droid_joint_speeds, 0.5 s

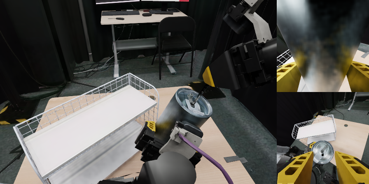R joints 13 63 107 -85 -22 -2, 187 -173 423, 59 53 -61, 51 -83 -23, 44. L joints -82 90 51 27 -58 11, 196 -103 251, 91 -40 -11, -41 -84 -36, 86. Camera -72 11 595, 79 -11 -60, -14 -99 -1

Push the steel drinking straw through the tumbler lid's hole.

[-0.65, -0.27, -0.21, 0.03, 0.02, -0.50, 0.30, 0.20, -0.27, -0.04, -0.31, -0.08, -0.24, 0.35]
